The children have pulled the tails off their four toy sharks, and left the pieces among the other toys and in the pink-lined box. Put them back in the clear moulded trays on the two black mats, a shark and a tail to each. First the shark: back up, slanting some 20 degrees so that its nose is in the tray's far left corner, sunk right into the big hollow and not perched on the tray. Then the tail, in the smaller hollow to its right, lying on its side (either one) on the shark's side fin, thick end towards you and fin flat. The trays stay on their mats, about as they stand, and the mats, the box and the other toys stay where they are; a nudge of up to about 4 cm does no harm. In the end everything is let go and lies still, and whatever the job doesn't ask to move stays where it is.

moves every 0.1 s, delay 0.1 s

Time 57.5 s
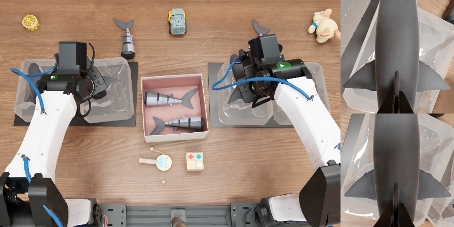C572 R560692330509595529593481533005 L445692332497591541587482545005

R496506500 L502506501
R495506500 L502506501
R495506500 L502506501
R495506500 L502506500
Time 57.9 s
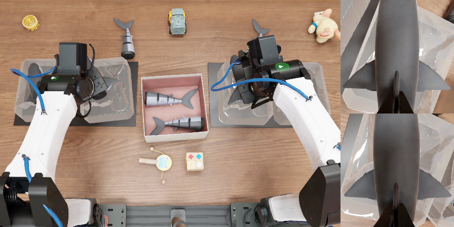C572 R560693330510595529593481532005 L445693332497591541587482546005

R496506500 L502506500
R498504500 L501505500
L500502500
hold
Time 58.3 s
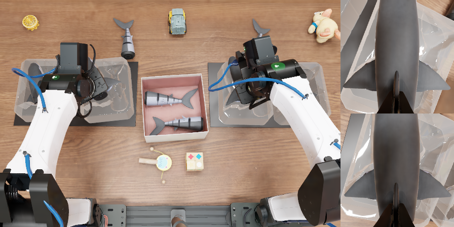C572 R559694330510595528593481532005 L445694332498592540587482546005

hold
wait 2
R500504500 L500504500
R499508500 L501507500
R499515499 L501514500
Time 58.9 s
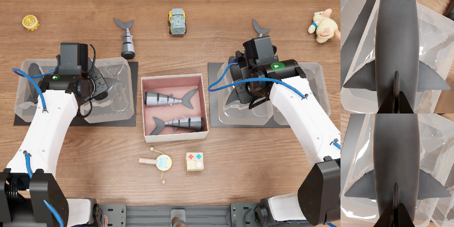C572 R559694330510595529593480531005 L445695332498591541587481545005

R498521497 L501519499
R499523497 L501523498
R500522496 L501524497
R502522498 L502523499
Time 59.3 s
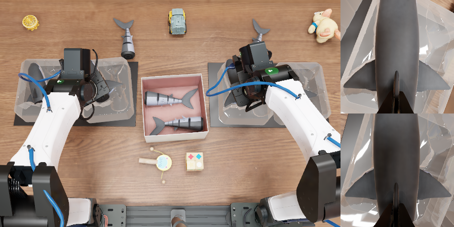C572 R558700330510595529593480532005 L445700332499591541587481545005

R502522499 L502522500
R503519499 L502518500
R503515498 L503515499
R503508498 L503508500
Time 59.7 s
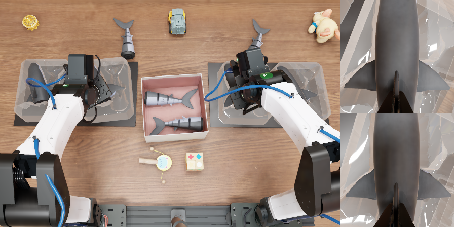C572 R558708330510595529593481532005 L445708333499591541587481546005

R503504498 L502504500
R503502499 L502501500
R503501499 L502500500
R503501499 L502501500
R503501499 L502500500
R502501499
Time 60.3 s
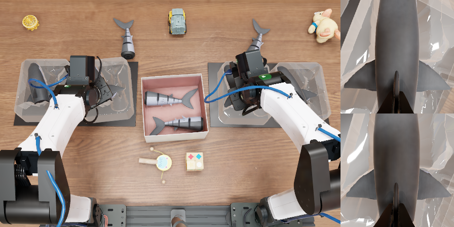C572 R558709330510595528593481532005 L446709333499592540587481546005

hold
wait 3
R501500500499500500524 L500500500500500500524
R501500500499500500524 L500500500500500500524
R501500500500500501516 L500500499500500500517
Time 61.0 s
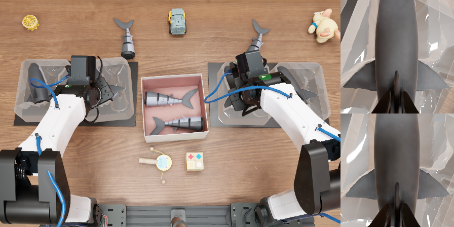C572 R558709330510595528593481532011 L446709333499591540587481545011

hold
hold
hold
R496482506504499501500 L500488506503500500500
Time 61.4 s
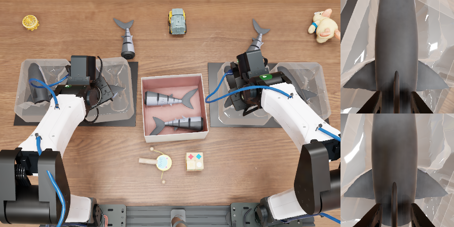C572 R559709330511595528593480532027 L446709333499591540587481545028

R494465513508499502500 L500475513507500500500
R492447511508498503500 L500466513507500500500
R490434509508497503500 L500458513508500500500
R487423504507494504500 L501463514505501500500
R485419501506492505500 L503471516502502501500
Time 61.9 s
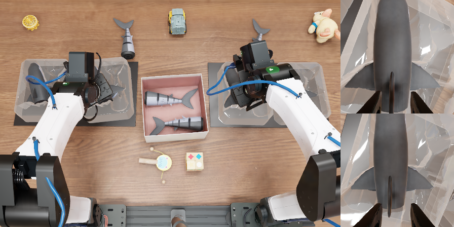C572 R559697331510595529593480532027 L446704334499591542587480545028

R480423499503487506500 L507476525500505502507
R475429499501483506500 L511479533500507503507
R461448494499471508508 L513486541499509504509
R449467490498461510508 L515490545499511505507
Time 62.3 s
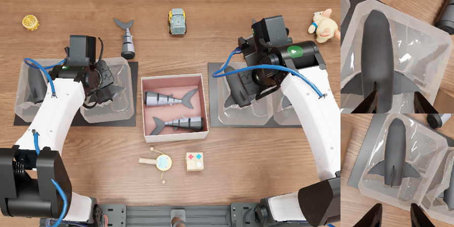C572 R555673329503596529589484543029 L449698341500591541589481542036

R435493481493449511512 L515494549499513506510
R427505477491441511508 L516497549498514507507
R424513474490437511512 L516497553499515508511
R425515473489437511508 L517497556499515508508
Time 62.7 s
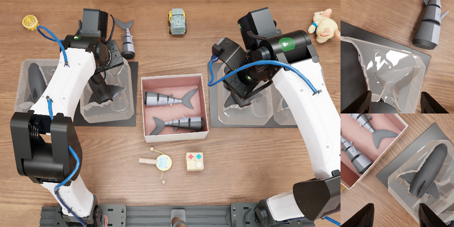C572 R538671323483597516560497580044 L455697357502593538594486532049

R435524476488447508508 L516497553500515508510
R444532480488458506500 L514498549500514508507
R460550480485473501500 L511498542500512508508
R472563478483483497500 L510498538501511507505
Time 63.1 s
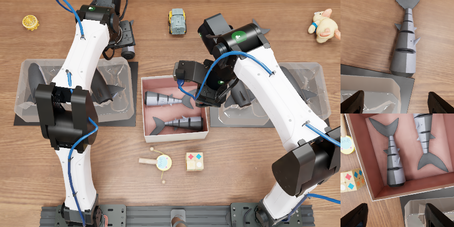C572 R520682317477597490513513598053 L461698373501594535598492519062

R483555481485491496500 L505505523499509506500
R488543485488495496500 L502512511497507505500
R491520490494497499500 L498510504497504504500
R492508492497498501500 L498505504499503503500
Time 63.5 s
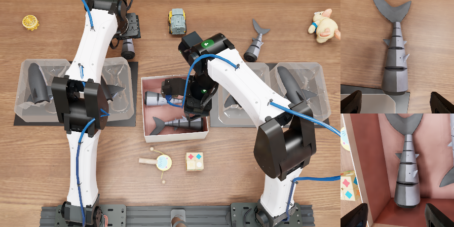C572 R516698313483595475505526596054 L464700380501595533599495512065

R493503493497498501500 L497500503500502503500
R493503493497498501500 L497498503501502503500
R493503493498498501500 L497499502501502503500
R493503494498498501500 L498500502
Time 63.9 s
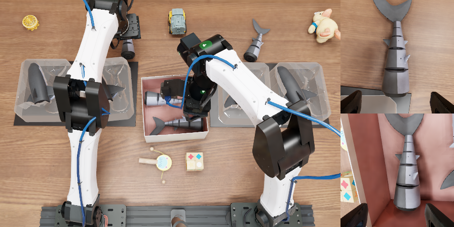C572 R515699313484595474504527596054 L464701380500595531599497511065

R495502494 L498500502
R497502496 L499500502
R499502498
hold
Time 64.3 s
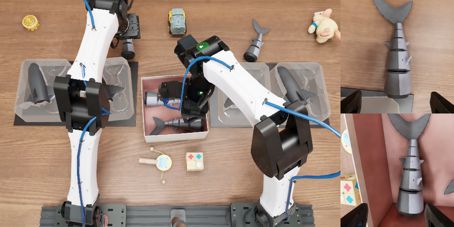C572 R514700312483595473503528596054 L464701381499595532600498509065

hold
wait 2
R501508499500500498500 L501508501499500499500
R503516499500499495500 L502516501
R501529504501496485500 L503527505498500500500
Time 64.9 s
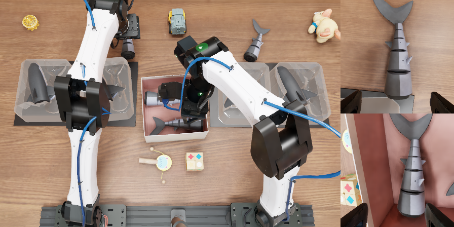C572 R514701311484595472502529596054 L463702381498595532600499509065

R500537510503494476500 L503535506496500500500
R500539512505495476500 L502547499493500500500
R505533512506498480500 L500548494493499500500
R510523509505500487500 L500534493495499500500
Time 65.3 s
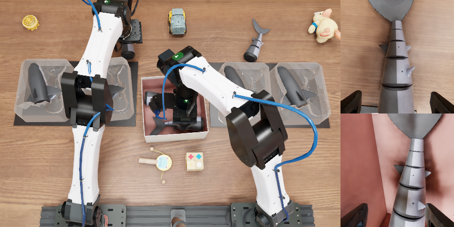C572 R512715309505595468500532595054 L464713383498596529600500509065

R511518507504502492500 L499526492496499500500
R508509505503502495500 L500518494497499500500
R507505503502502495500 L499513494497499500500
R505501504502501496500 L500509494
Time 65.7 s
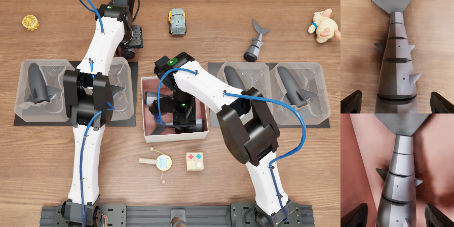C572 R514720310511595470501530595054 L464719382498596527600500509065

R505500504502501497500 L500508495
R504500504502501497500 L500508495
R504500504502501498500 L499508495
R503500504502501498500 L499508495
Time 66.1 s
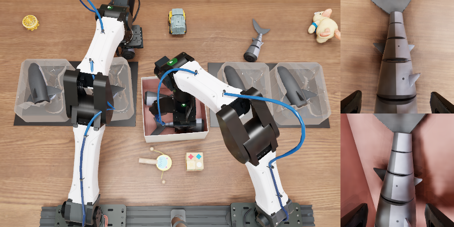C572 R515721310513595470502530595054 L464719382498596527600500509065

R502499503 L499506496
R501499502 L500502499
hold
hold
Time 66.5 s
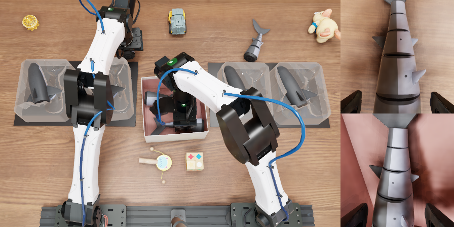C572 R515721311514595471503529596054 L464721381497597525600500509065

hold
R500499501500500501460 L500500501500500499460
R500499501500500500460 L500499501500500499460
R500500501500500500464 L500499501500501499460
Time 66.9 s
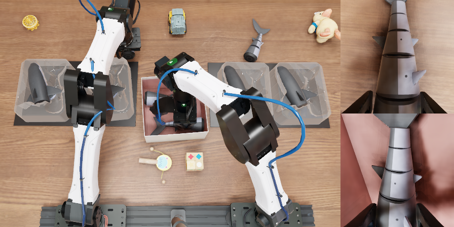C572 R515721311514595471503529596037 L464721381497597525600500510044

R499499501500500500464 L500499501500501499460
R500499501500500501464 L500499501500500500460
L500499501500500500460
R494484507504500503490 L500487506503500499490
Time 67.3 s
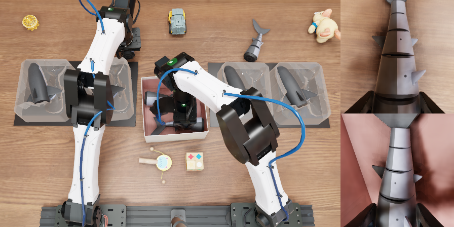C572 R515721311514595471503529596037 L464721381497597525600500510042

R489469513508500506490 L501475510506500499490
R490454512509501509490 L501460506507500499490
R494442507508501511490 L499448500508500500490
R496422504510503517490 L497429497513500500490
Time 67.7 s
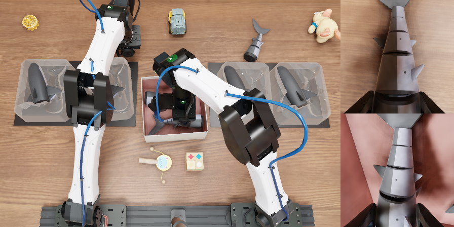C572 R514715312512596474503526596037 L464719382498596526600500510042

R497409504512504523490 L496407497519501500490
R509415506511512523490 L485404490522501500490
R518427506509518520490 L474414480521502501490
R537450510505533513490 L458439464514503502490
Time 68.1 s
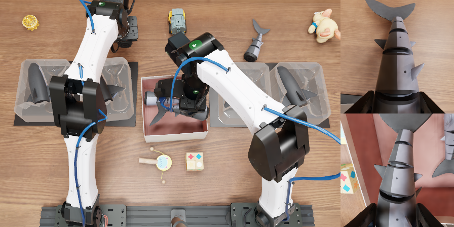C572 R516692314494598484507517598037 L464699380500591541600496509042

R550465513502545508490 L443459455508504502490
R561473517500555505490 L439470452505504501490
R565474520500560504490 L444472453506506500490
R562471525503560504490 L449471452507508499490
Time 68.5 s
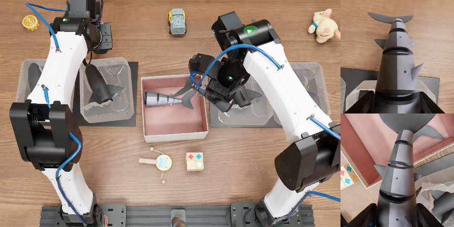C572 R534682321483598493550515585037 L445690366498588547600497509042

R559467528506559504490 L449471450508510499490
R559484526506555503490 L448477450509510499490
R562501524506552501490 L449485451509510500490
R560519517503543500490 L458494456508510500490
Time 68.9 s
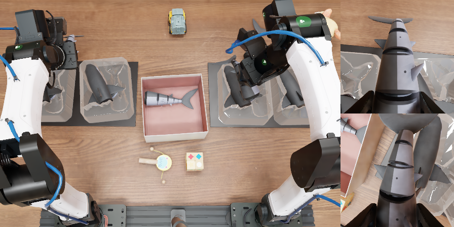C572 R552677330481598505586515548037 L427686352501587550600495508042

R554530513501536500490 L466499463508510500490
R539528509501526499490 L479504473506509499490
R529526505499519499490 L488508480504509499490
R516517501498511500490 L498501489504508499490
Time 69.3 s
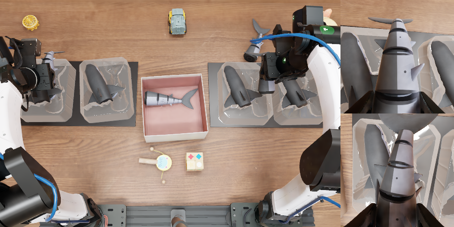C572 R571686338486598517599513508037 L411690339504585552600492504042

R509511499498506500490 L502495495505506500490
R505506498499503500490 L504492498505504500490
R503503498 L503493497504503501490
R503504498 L503493496503502501490
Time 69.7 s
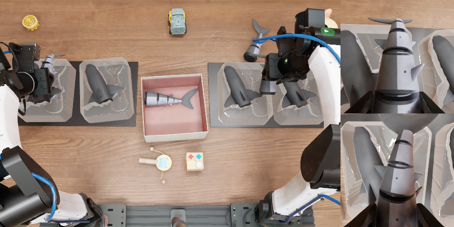C572 R573689339487598516599513502037 L411691338507585553600491500042

R503504498 L502492496503502501490
R503502498 L501491497503501501490
R503500499 L500491499503501501490
L500495499
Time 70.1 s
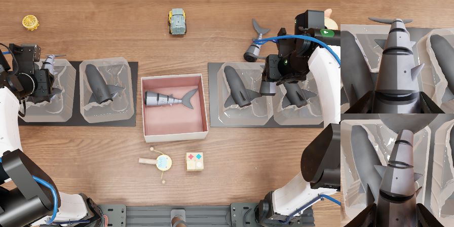C572 R573690338487598516599513501037 L411690337508584554600492498042

hold
hold
R500498500
hold
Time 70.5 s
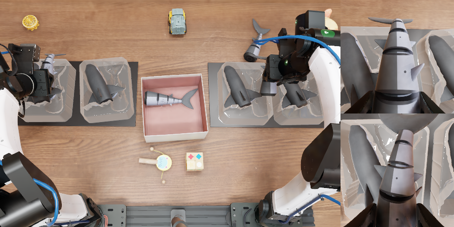C572 R574690338487598516599513501037 L411689337508583555600492498042

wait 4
R500505498500500500490 L499508498499500500490
R500513496498500501490 L499516496498499500490
R500523489495500501490 L498528491495499500490
R500530486494500501490 L498536487492499500490
R499532482492499501490 L497539482490499500490
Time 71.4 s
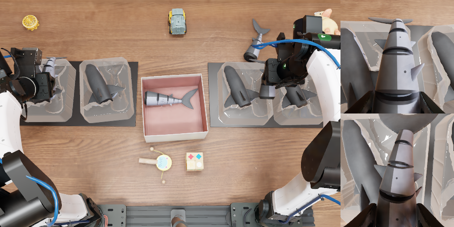C572 R574694337487598514599513500037 L411693336508583555600492498042

R499531480491499501490 L497542479489500501490
R499528486493499501490 L497541483489500501490
R499528491494499501490 L497539488490500501490
R499525494495499501490 L497532492492500501490
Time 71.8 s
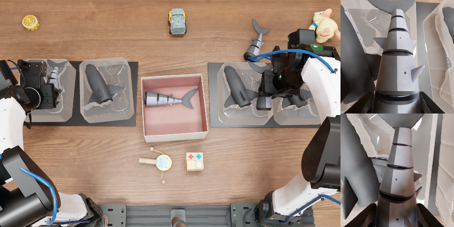C572 R574704331486599507599514499037 L411703330508587549600492499042

R499523495495499501490 L498528494493499500490
R499517496496499501490 L498521495494499500490
R499512497496499500490 L498517496495499500490
R500509497497499500490 L498513496496499500490
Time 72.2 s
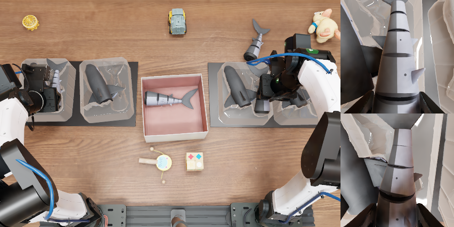C572 R574708330486599506599514498037 L411708329508588546600492499042

R500509498497499500490 L498513497496499500490
R499508498497499501490 L498512497496499500490
R499508498497499501490 L498512497496499500490
R499506498 L498510497496500500490
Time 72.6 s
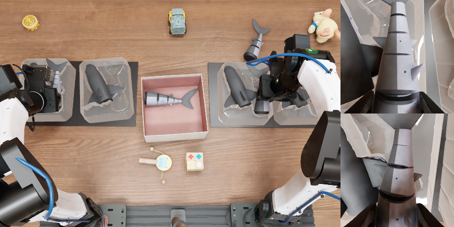C572 R574709330486599504599514498037 L411709329508589545600492499042

R500503499 L499506498
L499502499
hold
hold
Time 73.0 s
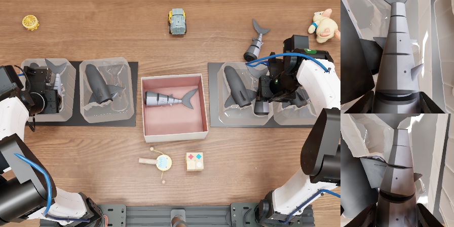C572 R574710330486599503599514499037 L411711328507590543600492500042

hold
hold
hold
L500499502
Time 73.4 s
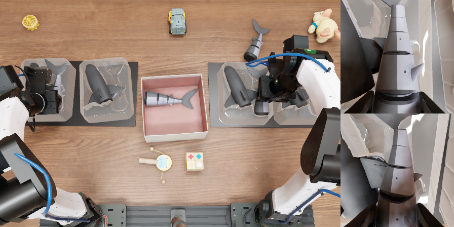C572 R574710330486599503599514499037 L411711328507590543600492499042

L500498502
L500498502
L500497502
L500498502
R500499501500500500514 L500498502501500500514
R500499501500500500513 L500498502501500500513
R500500501501500500511 L500498502501500500511
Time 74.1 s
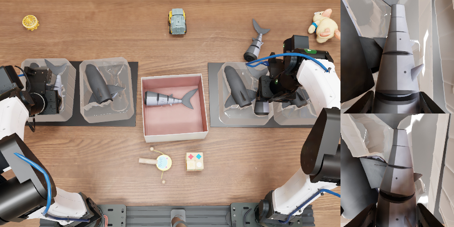C572 R574711330486599503599514499043 L411711328508590542600492499048

R499499502 L500498502
hold
hold
R500486507504500499500 L497483507504500502500
R500473514508500499500 L493466513508500504500
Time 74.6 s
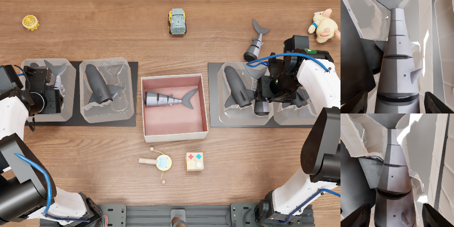C572 R574711330486599503599514498049 L410711328507590542600492499054

R501463516509500498500 L499455511507502505500
R500457514508501498500 L507450506505505505500
R500464518507503498500 L526454503503514506500
R499472526506506498500 L542460504501523508500
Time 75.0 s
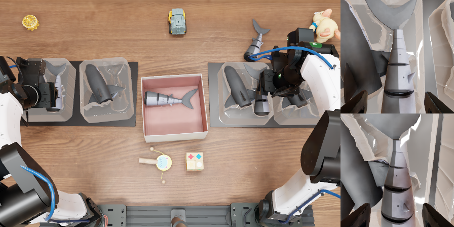C572 R575704333486599505599514499049 L411700330506589545600494497054

R499480540507511497505 L564469504499536512500
R499488552508515496505 L576474504499544516500
R497498561508519495507 L580483504499547517505
R497500568509521494505 L576490503499547518505
